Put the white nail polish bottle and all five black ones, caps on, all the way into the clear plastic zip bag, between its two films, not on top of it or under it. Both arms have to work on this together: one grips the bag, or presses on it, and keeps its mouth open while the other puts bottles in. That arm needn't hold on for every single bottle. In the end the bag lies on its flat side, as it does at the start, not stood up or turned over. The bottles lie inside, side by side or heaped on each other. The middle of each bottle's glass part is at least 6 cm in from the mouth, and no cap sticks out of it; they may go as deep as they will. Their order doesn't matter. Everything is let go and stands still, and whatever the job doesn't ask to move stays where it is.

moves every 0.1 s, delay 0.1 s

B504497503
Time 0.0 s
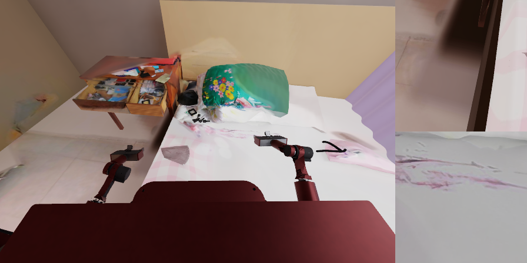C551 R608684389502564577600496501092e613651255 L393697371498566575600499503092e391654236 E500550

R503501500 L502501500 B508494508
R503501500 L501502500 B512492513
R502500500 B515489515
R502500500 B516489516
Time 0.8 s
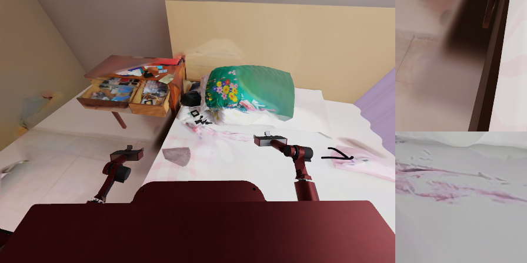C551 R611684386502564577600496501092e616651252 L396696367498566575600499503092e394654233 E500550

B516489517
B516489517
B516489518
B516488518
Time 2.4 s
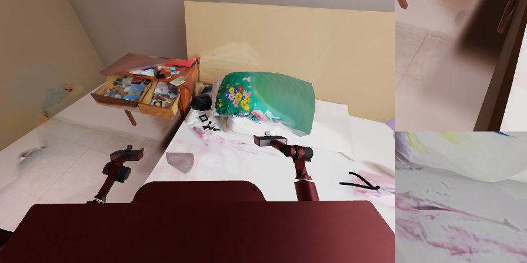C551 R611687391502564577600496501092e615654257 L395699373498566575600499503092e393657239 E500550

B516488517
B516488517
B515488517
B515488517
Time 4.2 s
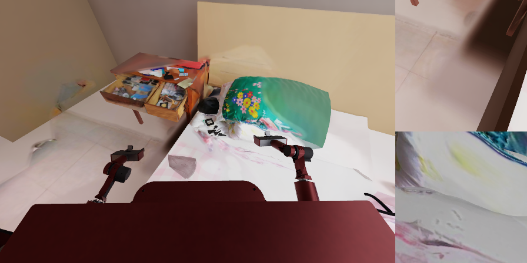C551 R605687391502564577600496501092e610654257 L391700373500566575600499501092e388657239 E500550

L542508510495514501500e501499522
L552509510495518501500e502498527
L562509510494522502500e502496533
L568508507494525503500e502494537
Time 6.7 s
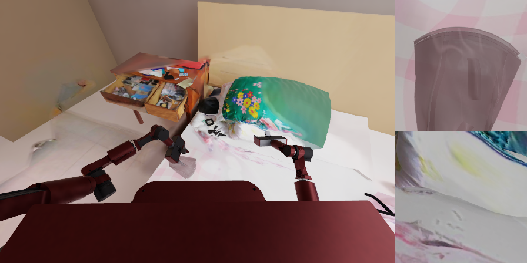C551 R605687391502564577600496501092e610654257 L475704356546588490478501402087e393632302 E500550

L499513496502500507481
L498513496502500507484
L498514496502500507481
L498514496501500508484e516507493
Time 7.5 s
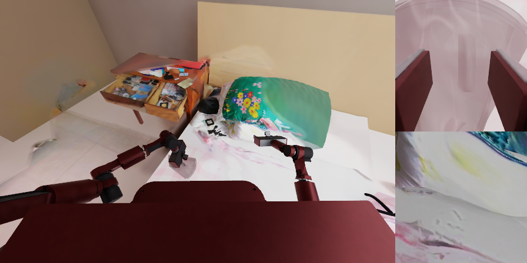C551 R605687391502564577600496501092e610654257 L473714354527596495479500402035e402634300 E500550

L500511499e510505493
L501511500e510506492
L501511500
L500511499
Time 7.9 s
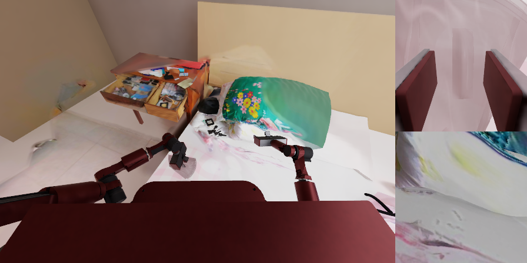C551 R605687391502564577600496501092e610654257 L473719353523597495478500402031e405636298 E500550

L500506500500500500469
L500502500500500500469
L501500500500500500493
hold
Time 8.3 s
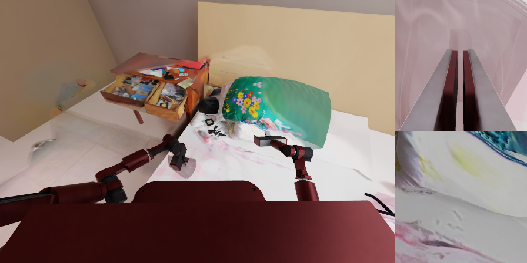C551 R605687391502564577600496501092e610654257 L473721353523597495478500402003e406636297 E500550

hold
hold
L501486500500500499497
L503472499500500498497
L512470496500498493497
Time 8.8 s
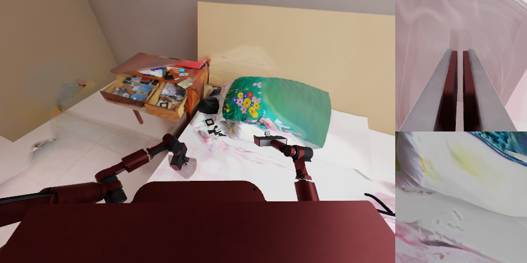C551 R605687391502564577600496501092e610654257 L475717352525597495478500402003e405636297 E500550

L522470494500497489497
L529470491500496485497
L534472489500495482497e499516479
L536472489500495482497e502516477
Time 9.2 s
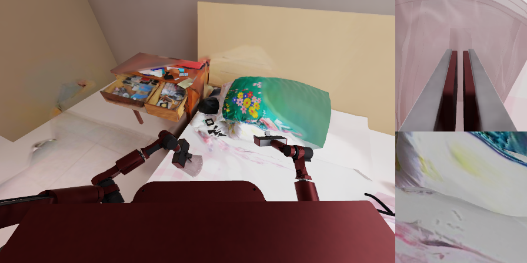C551 R605687391502564577600496501092e610654257 L485703350542590497484505401003e402639293 E500550

Re500500500 L520485493499497490497e497506492
L520484493500497490497
Re500500500 L515487496500498492497e494503496
L520485494500497490497
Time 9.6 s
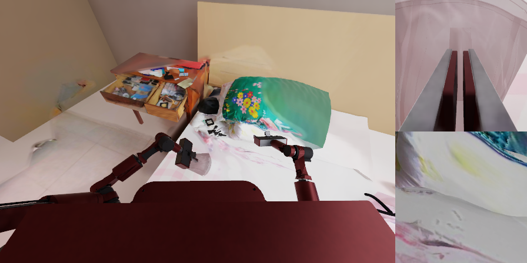C551 R605687391502564577600496501092e610654257 L495695347559581500490507401003e401643287 E500550

L530475491500495484497
Re500500500 L520484493500497490497e498505491
L520485493500497490497
Re500500500 L515487496500498492497e497503496
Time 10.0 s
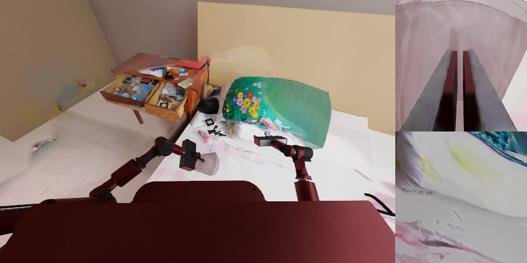C551 R605687391502564577600496501092e610654257 L505687345572570504497509400003e401646283 E500550

L520484493500498490497
L516488495500498492497
L504497498
L500500499
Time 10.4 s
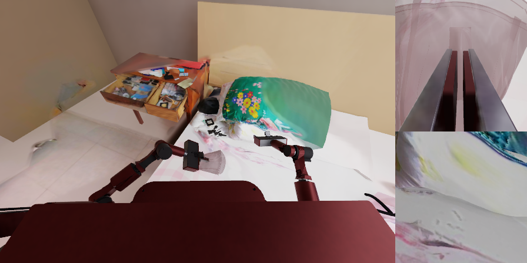C551 R605687391502564577600496501092e610654257 L511682342579561506501509400003e401648280 E500550

hold
hold
hold
hold
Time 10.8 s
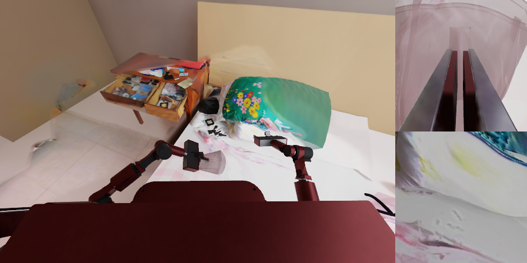C551 R605687391502564577600496501092e610654257 L511682342579561506501508400003e401648280 E500550

hold
R490489486493501501491
R479478472486503502491
R476474470485503502488
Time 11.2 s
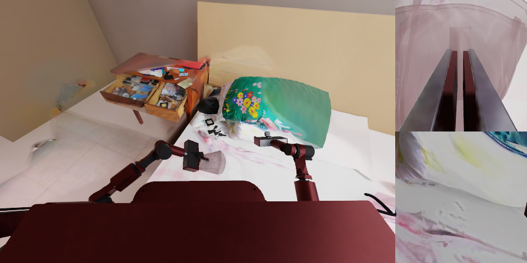C551 R602685386502570571600496500086e608654258 L511682342579561506501508400003e401648280 E500550

R476475469484503502489
R476474469485503502487
R475473469485503503489
R476474469484503503486
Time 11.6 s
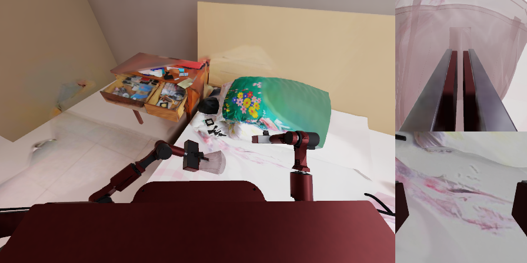C551 R592674372503585553600499496068e599652267 L511682342579561506501508400003e401648280 E500550

R475473469484503502489
R486484484492502501500
R496495498
hold
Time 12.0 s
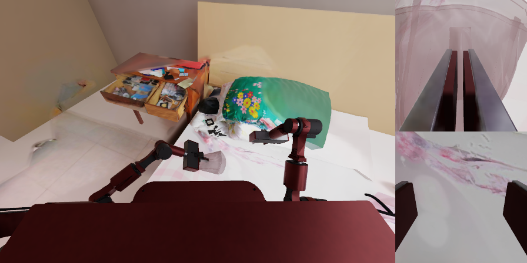C551 R584665363502592538600500494057e593648277 L511682342579561506501508400003e401648280 E500550

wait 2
B504497505
B508496511
B512494516
B515493519
B516492521
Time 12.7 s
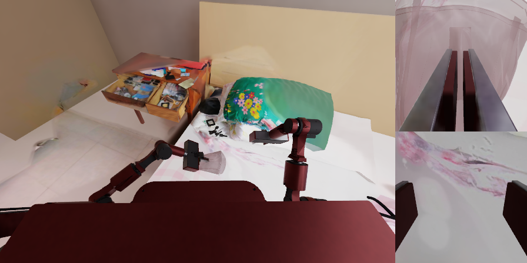C551 R588665362502592538600500493057e597649276 L514683342579561506500509400003e404648279 E500550

B516492521
B516492521
B515493521
B515493522
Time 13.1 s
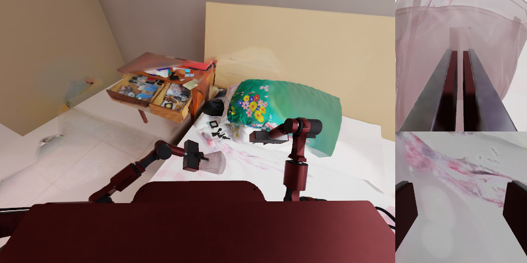C550 R588665363502592538600500493057e596648277 L514682343579561506501509400003e404647280 E500550

B515493522
B515493522
B516492522
B516492522
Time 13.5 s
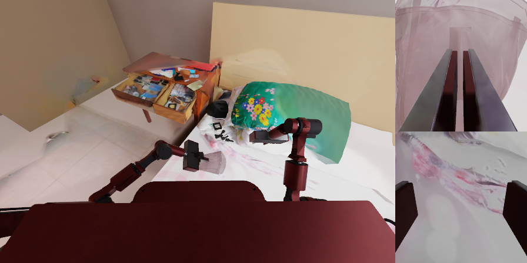C551 R588668361503592538600500492057e596651275 L514685341579561505500509400003e404651280 E500550

B516492521
B515492521
B515493521
B515493522
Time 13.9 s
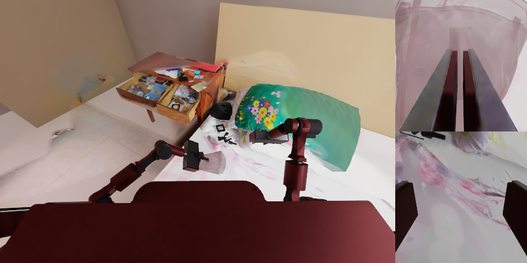C551 R587666365502592538600500494057e596649279 L513683344579561506501509400003e404649281 E500550

B515493522
B515493522
B516492522
B516492521
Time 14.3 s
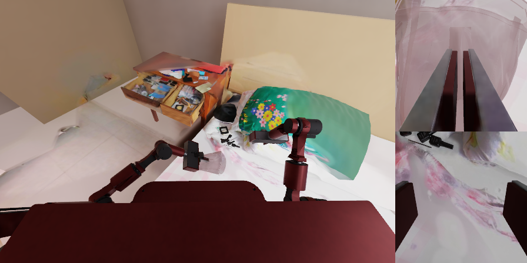C551 R585664364502592538600500493057e594648278 L511681344579561506501509400003e402647281 E500550

B516492521
B516493521
B515493522
B515493522
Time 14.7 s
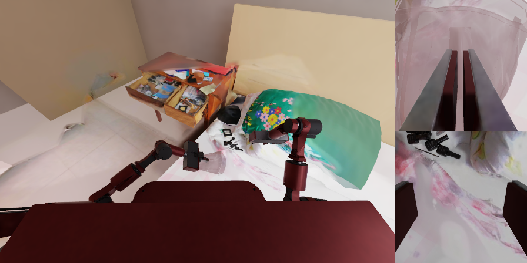C551 R585667359503592538600500492057e592651273 L511684340579561505499509400003e400650278 E500550

B515493522
B516493522
B516494521
B516494521
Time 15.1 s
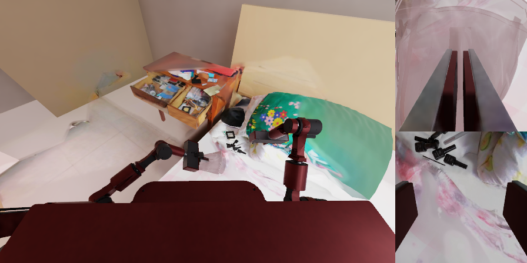C550 R589664364502592538600500494057e599647279 L516681343579561507502509400003e407647279 E500550

B516494521
B516494522
B516494522
B516494522
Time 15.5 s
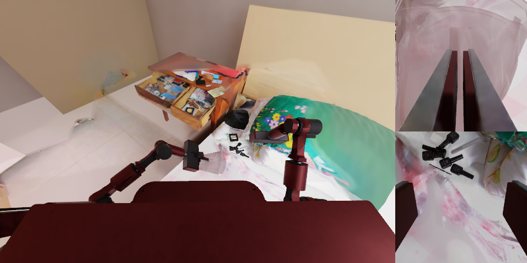C551 R590665362502592538600500494057e599649276 L517683341579561506502509400003e407648277 E500550

B516494522
B516494521
B516494521
B516494521
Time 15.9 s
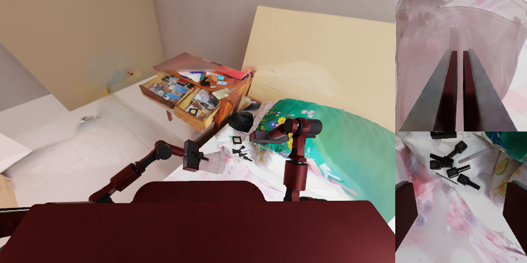C551 R586666364502592538600500494057e595649278 L513683343579561506501509400003e403648280 E500550

B516494522
B516494522
B517494522
B517494522
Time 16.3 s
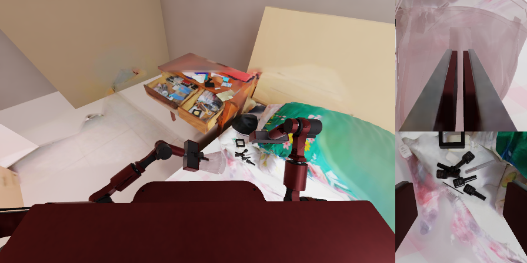C551 R590665367502592538600500493057e598648281 L516682347579561505500509400003e406647285 E500550

B517494521
B516494521
B516494521
B516494522
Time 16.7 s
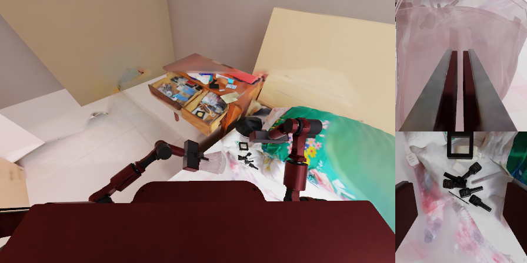C551 R589663363502592538600500493057e597647277 L515680343579561506501509400003e405646280 E500550

B516494522
B516494522
B516494522
B516494522
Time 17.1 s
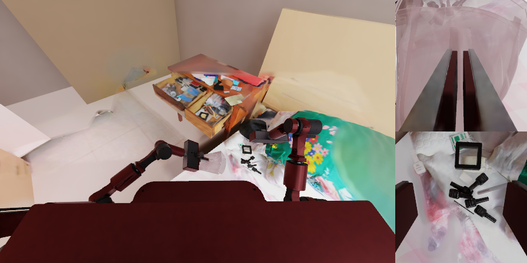C551 R588663363502592538600500493057e596646277 L514680343579561506500509400003e404646280 E500550

B516494521
B512496516
B509497510
B505499506
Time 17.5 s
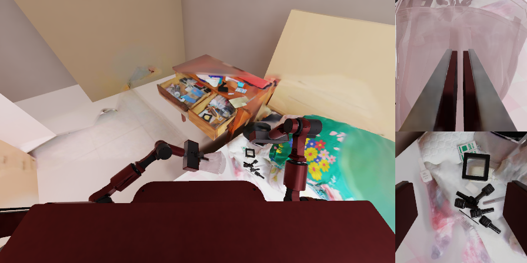C551 R588663363502592538600500494057e597647277 L515681342579561506501509400003e405646279 E500550

hold
hold
hold
hold
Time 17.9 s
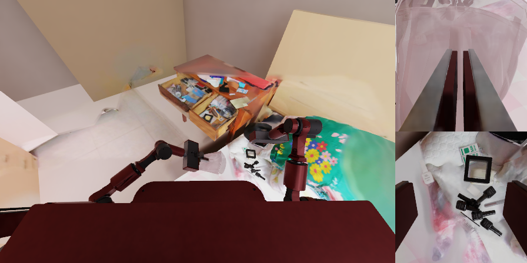C551 R588663363502592538600500494057e597647277 L515681342579561506501509400003e405646279 E500550

hold
R498501501500498500500e502500501
R493503502500494498500e505500502
R486507504499490496500e509499504
R480511505498485494500e514498507
R477517504497481492500e519497509
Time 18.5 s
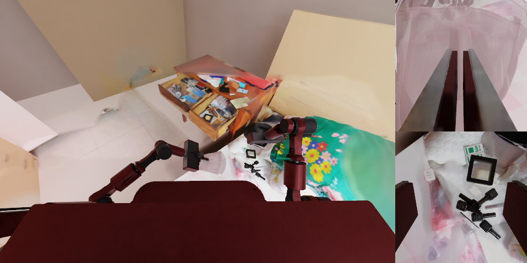C551 R584666363502593537600496504057e600646278 L515681342579561506501509400003e405646279 E500550

R478524500496480491500e522496509
R483532495494478489500e526495510
R490539490492478488500e528493510
R500544485490479488500e529492510
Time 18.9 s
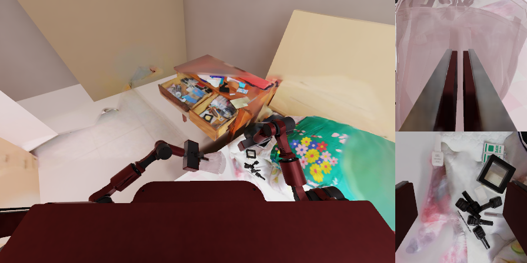C551 R575678362505595531592483536057e610644282 L515681342579561506501509400003e405646279 E500550

R511548481488481488500e531491510
R523550478487484488500e531489509
R532548476487487488500e530489507
R540544475487489488500e528488507
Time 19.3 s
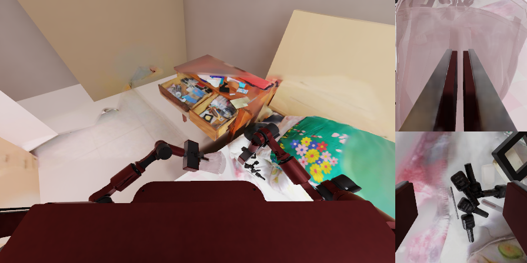C551 R581699353516597516574477563057e623641286 L515681342579561506501509400003e405646279 E500550

R544538476488491489500e527488505
R543531479489494491500e523489504
R539524482491497493500e519491503
R530516486494498495500e514493502
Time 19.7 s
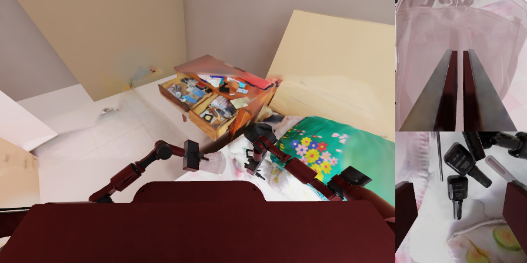C551 R599715343530595502563479575057e633636288 L515681342579561506501509400003e405646279 E500550

R518509492496499497500e508496501
R507503497e502499501
hold
hold
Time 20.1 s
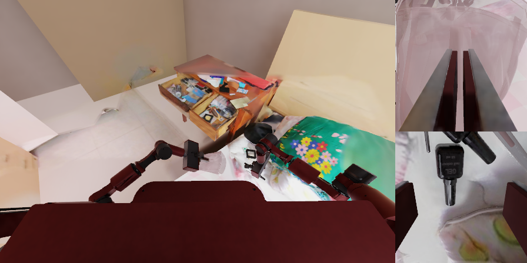C551 R606718340534594498561480577057e636634289 L515681342579561506501509400003e405646279 E500550

hold
hold
R504502497500499500492
R508504494500499500492
R510505493500500500490
